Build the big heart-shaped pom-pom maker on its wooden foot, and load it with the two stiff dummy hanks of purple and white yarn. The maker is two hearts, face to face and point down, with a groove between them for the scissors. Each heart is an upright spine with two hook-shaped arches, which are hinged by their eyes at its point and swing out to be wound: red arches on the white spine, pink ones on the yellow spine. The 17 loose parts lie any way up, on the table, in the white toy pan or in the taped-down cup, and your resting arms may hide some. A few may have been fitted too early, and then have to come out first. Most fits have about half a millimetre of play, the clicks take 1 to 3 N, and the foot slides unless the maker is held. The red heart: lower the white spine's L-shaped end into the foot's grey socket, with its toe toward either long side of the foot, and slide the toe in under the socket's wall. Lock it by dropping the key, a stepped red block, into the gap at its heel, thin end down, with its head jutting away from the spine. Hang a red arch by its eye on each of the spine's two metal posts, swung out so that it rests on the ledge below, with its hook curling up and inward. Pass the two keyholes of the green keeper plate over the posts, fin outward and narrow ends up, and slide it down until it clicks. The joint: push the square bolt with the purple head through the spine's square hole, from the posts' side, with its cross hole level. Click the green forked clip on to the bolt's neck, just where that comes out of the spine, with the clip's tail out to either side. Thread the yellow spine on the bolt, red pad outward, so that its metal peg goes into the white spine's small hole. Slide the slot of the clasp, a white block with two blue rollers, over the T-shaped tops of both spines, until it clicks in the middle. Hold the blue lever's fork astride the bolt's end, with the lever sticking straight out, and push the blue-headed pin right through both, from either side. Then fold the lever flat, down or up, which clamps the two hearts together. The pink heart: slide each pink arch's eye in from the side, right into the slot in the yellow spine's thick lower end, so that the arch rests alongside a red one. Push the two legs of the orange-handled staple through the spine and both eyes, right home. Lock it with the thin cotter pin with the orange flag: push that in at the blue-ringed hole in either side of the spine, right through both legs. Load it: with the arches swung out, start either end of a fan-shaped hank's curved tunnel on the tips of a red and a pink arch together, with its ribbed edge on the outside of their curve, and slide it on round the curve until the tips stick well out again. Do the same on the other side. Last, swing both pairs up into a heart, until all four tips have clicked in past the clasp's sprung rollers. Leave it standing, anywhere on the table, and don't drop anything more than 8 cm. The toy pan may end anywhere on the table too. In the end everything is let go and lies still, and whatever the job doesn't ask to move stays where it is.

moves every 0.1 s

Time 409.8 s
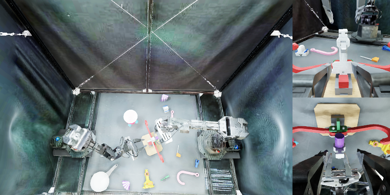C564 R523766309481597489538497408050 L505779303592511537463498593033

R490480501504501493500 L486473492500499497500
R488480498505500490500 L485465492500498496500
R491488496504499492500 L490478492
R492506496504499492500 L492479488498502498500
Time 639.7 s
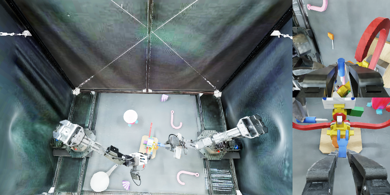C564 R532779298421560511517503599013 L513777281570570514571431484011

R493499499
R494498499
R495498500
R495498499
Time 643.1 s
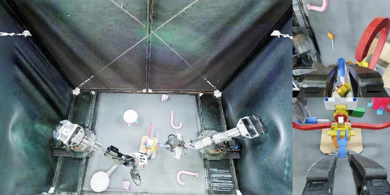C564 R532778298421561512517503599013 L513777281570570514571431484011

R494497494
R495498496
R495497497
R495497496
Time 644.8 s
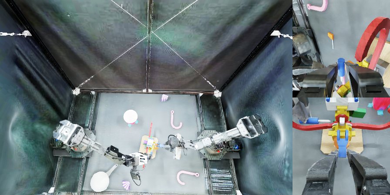C564 R531778297421560511516503599013 L513777281570570514571431484011

R489496498
R489496499500499501490
R488497500
R488496501500500502490
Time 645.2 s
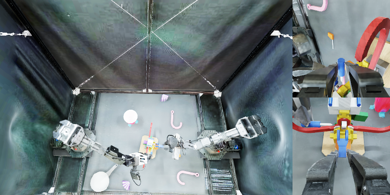C564 R529778297421560511516503599013 L513777281570570514571431484011

R490496500
R493497500
R494498500
R494498500
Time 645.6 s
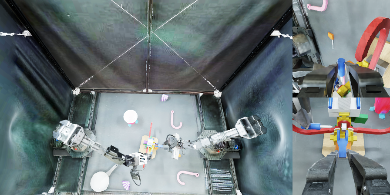C564 R529777297420559511516504599013 L513777281570570514571431484011

R495499500
R495498499
R494498499
R494497499
R494497500
R494497499
R495498499
R495497499
R495498499
R494497500
R495498499
R495498499
R494498501
R493498502
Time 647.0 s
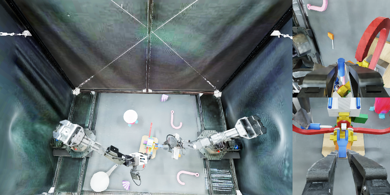C564 R529777297420559510516504599013 L513777281570570514571431484011

R493498503
R492498504
R492498503
R493498501
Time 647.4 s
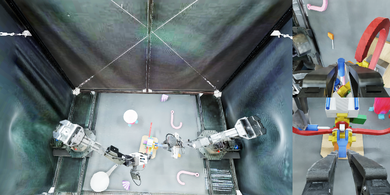C564 R528778298420559510515504599013 L513777281570570514571431484011

R494498500
R494497500
R494498500
R495498500
R495498500
R495498500
R494498500
R494497500
R495498500
R495498500
R495498500
R494497500
R495498500
R495498500
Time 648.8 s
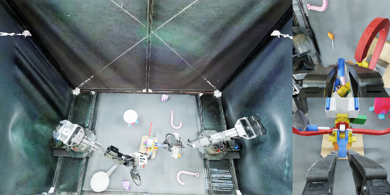C564 R528778298420559510516504599013 L513777281570570514571431484011

R495498500
R495498500
R495498500
R495498500
R493497501
R492498502
R491498502500500500490
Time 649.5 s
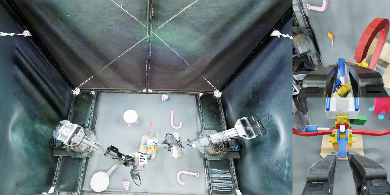C564 R527778298420559510516504599013 L513777281570570514571431484011

R490497502
R490498503
R490498503
R491497502
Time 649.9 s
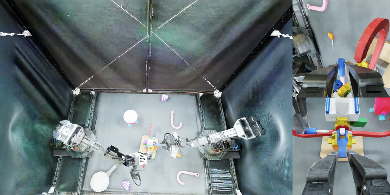C564 R526778299420560510515504599013 L513777281570570514571431484011

R493498501
R494498501
R494498501
R495498501
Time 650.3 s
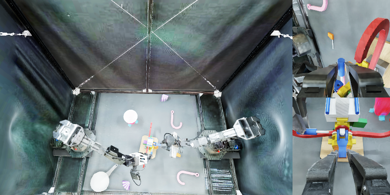C564 R526778299420560510515504599013 L513777281570570514571431484011

R495498501
R494497501
R494498501
R494498500
R494497501
R495498500
R494498501
R494497501
R494497502500500499490
R494496504499500498490
R494496504
R495496502
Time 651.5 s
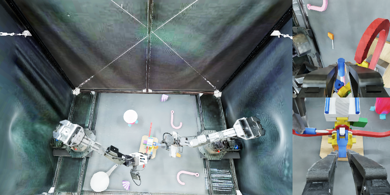C564 R525778299422562509514504599013 L513777281570570514571431484011

R495497502
R494497503
R494495502
R494496502
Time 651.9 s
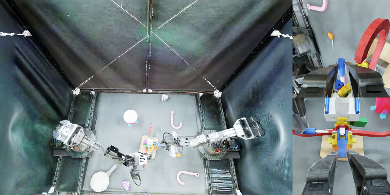C564 R525778299422562509515505599013 L513777281570570514571431484011

R494496502
R495496502
R495497502
R495497502
R495497502
R495496502
R494495502
R494495502
R495497502
R495496503
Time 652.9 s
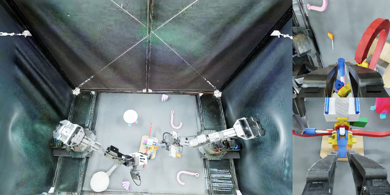C564 R525778299422562509515505599013 L513777281570570514571431484011

R496495504500499500490
R496495504
R495494504
R495495503
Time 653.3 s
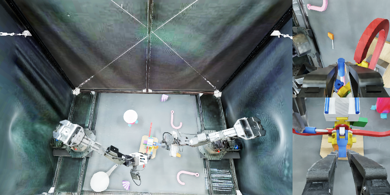C564 R526778299423563507513505599013 L513777281570570514571431484011

R495495503
R495495503
R495495503
R494495503
R495495503
R495495503
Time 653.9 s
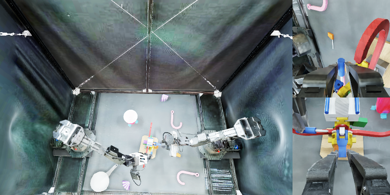C564 R526778299423563507513505599013 L513777281570570514571431484011

R495495503
R495496503
R495496503
R495496503
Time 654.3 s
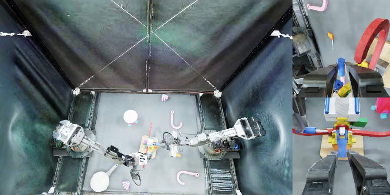C564 R526778299422563507513505599013 L513777281570570514571431484011

R495496503
R495496504
R496495504
R496495504
R496496504
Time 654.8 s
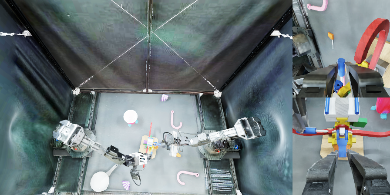C564 R526778300422563507513505599013 L513777281570570514571431484011

R495496504
R495496504
R495496503
R495496504
R495496504
R495496504
R495496504
R495496504
R495496504
R496497503
R497498502
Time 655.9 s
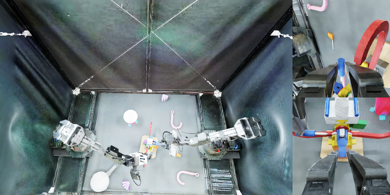C564 R525777300422562507514505599013 L513777281570570514571431484011

R499500501
hold
hold
hold
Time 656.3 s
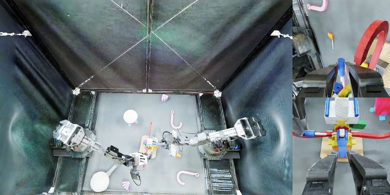C564 R525776300422562507514505599013 L513777281570570514571431484011

hold
hold
L501498502501499500490
L502498504501498500490
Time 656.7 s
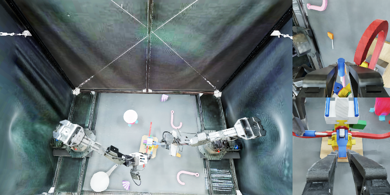C564 R525776300422562508513505599013 L513777282570570515571432485011

L504497507502497500490
L506496507502498499490
L506497508502498500490
L506497509502497500490
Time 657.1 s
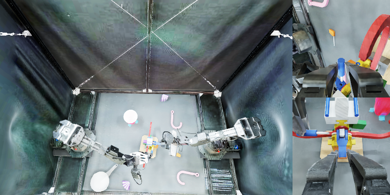C564 R525776301422562508514505599013 L514775283570569518571431485011

L505499508502497500490
L504501505
L503503504
L502503502
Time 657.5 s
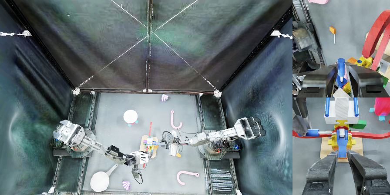C564 R525777301422562508514505599013 L515775284570568519571431485011

L502503503
L502502502
L502500502
L502501502
L502501502
L501502502
L501501502
L501502502
L501501502
L501501502
L501502502
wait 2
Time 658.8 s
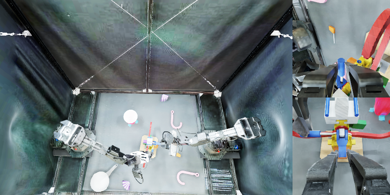C564 R525777301422562508514505599013 L515775285570569520571432485011

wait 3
L501500501
L501500504
L501500505
L501500505499501500490
L501500504
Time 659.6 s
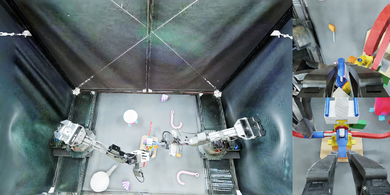C564 R525777301422562508514505599013 L516775287570569520571431486011

L500500505
L499500504
L499500506
L499500506
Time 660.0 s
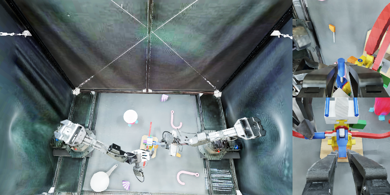C564 R525777301422562508514505599013 L516776287570569519571431486011

L499499506
L499499506
L498499507
L498499505
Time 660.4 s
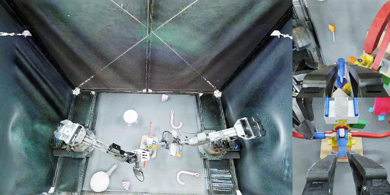C564 R525777301422562508514505599013 L516776287570569519571431486011

L499499504
L499499505
L499499504
L498499504
L498499504
L499499503
L499499502
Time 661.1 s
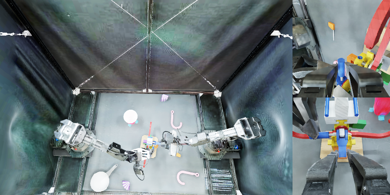C564 R525777301422562508514505599013 L517776289570569520572432486011

L498499498
L498500497
L498499497
L498499496
L498499496
L497498499
L497497500
L498497503
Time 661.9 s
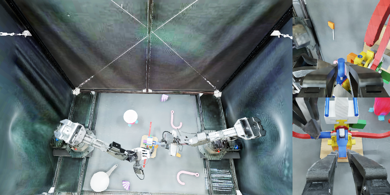C564 R525777301422562508514505599013 L516776290570569520572432485011

L498497504
L498498505
L499498505
L499498507
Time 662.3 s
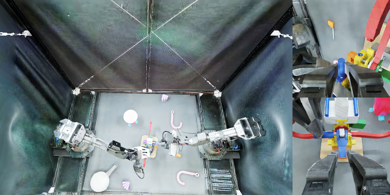C564 R525777301422562508514505599013 L517776291570569519571432485011

L499498509
L499498507
L499498507
L499498507
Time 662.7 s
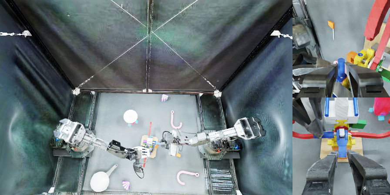C564 R525777301422562508514505599013 L517776291570569518571432485011

L498498507
L500498506
L499498506
L499498505
L499499506
L500498507
L500498506
L500498507
L500498506
L499498506
L500498506
L499498505
L500498506
L499499506
L500498506
L500498506
L499497506
L499497507
L500496508
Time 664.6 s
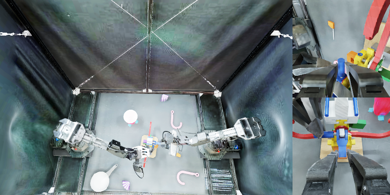C564 R525777301422562508514505599013 L516776291570569518571432485011

L499496508
L500497509
L500497509
L500496509
L500497509
L500496509
L500498510
L500497509
L500496509
L500498510
L500496510
L500498510
L500498509
L500497509
L500497509
L500497509
L500496509
L500497509
L500497509
L500497509
R500501499 L500497508
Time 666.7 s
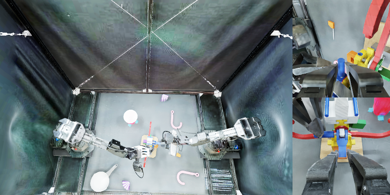C564 R525776301422562509515505599013 L516775292570569517571432485011

R501501499 L500498508
R502502499 L500497507
R503503497 L500498506
R503503497 L500499506
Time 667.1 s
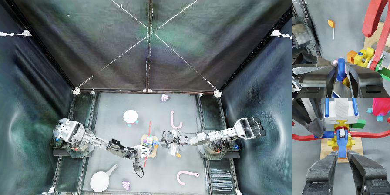C564 R525776302422562509515505599013 L516775292570569518571431485011

R503503497 L500499506
R503503497 L500499505
R503503497 L500499505
R503503497 L501499505
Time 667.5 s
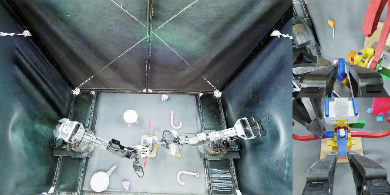C564 R525776302422561509515505599013 L516775292570569518571431485011

R503503497 L501499505
R503503497 L500499504
R503503497 L500499504
R503503497 L500499505
R503503497 L501499504
R503503497 L500499504
R503503497 L500499504
R503503497 L501498504
R503503497 L500499504
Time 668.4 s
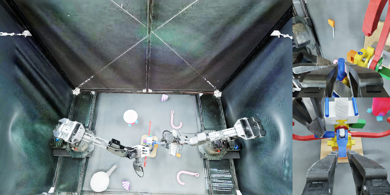C564 R525776302422561509515505599013 L516775293570569518571431485011

R503503497 L500499504
R503503497 L500499503
R503503497
R503503497
R503503497 L498500500
R503503497 L497499498
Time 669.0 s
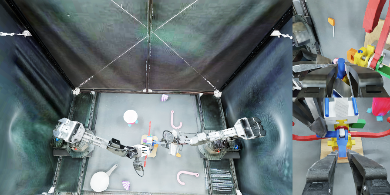C564 R525776302422561509516505599013 L516775294570569518571431485011

R503503497 L497500498500500500514
R503503496 L497500498500500500509
R503503496 L498502498499500500506
R502502497 L498504494
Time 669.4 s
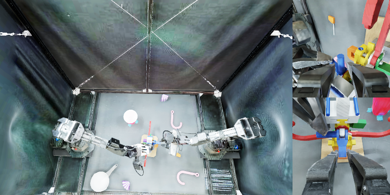C564 R525776302422561509516506599013 L516774295570568519571431485020

R503504497 L499503494
R502503497 L499503494
R502502497 L499503494
R502503497 L499503494
R503503497 L499503494
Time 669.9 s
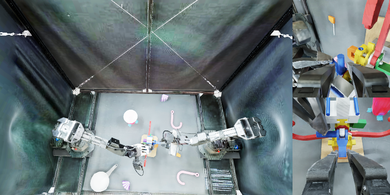C564 R525776302422561509516505599013 L516774295571568519571431485020

R502503497 L499503494
R502503497 L499503494
R503503497 L499504494
R503503497 L499503495
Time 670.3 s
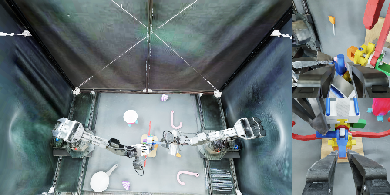C564 R525776302422561509515505599013 L516774295571568519571431486020

R503503497 L499503496
R503503497 L499503496
R502502497 L499503496
R502503497 L499503496
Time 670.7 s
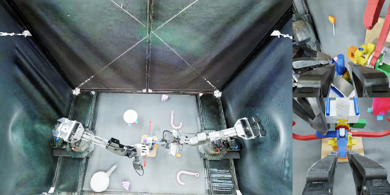C564 R525776302422561509516506599013 L516774295571568519571431486020

R502502497 L499503496
R503503497 L499503496
R502503497 L499503496
R502503497 L499503496
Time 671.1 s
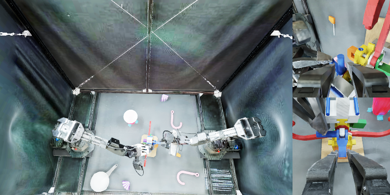C564 R525776302422562509516506599013 L516774295571568519571431486020

R502502497 L500502496
R502503497 L500502496
R502502497 L499502496
R502502497 L499503496
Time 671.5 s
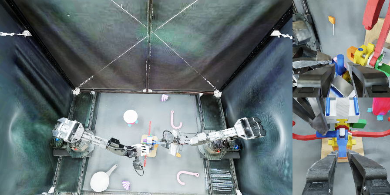C564 R525776302422562509516506599013 L516774295570568519571431486020

R502503497 L499502496
R502502497 L500502496
R502502497 L500502497
R502502497 L500501496
R502502497 L499503496
R502503497 L499502496
R502502497 L500502497
R502502501 L500502497
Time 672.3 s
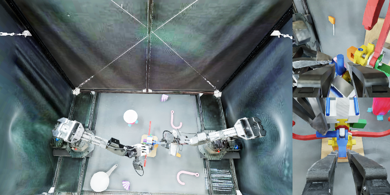C564 R525776302422562509515505599013 L516774295570568519571431486020

R502501503501500500490 L499503496
R502501505 L500502496
R502500505500500500522 L500501497
R503501504500500500522 L500502496
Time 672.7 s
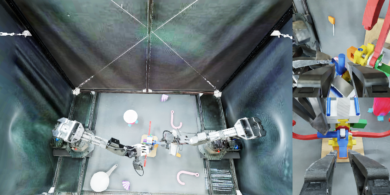C564 R525776301421561508514505599024 L516774295570568519571431486020

R502501504500501500517 L500501497
R502503505 L500502496
R502502505 L500502496
R502503506 L500502496
